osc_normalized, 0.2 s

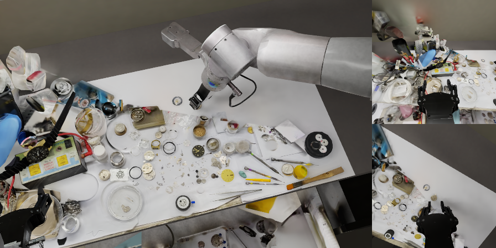R 551 -117 45, 21 6 -98, 28 -96 0, 34. L 460 311 159, 81 -10 -58, -14 -99 -2, 70. Camera 194 105 847, 36 -18 -92, -45 -90 0

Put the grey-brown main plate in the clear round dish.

[0.002, -0.001, -0.001, 0.000, 0.000, 0.000, 0.02, 0.000, 0.000, 0.000, 0.000, 0.000, 0.000, -1.00]
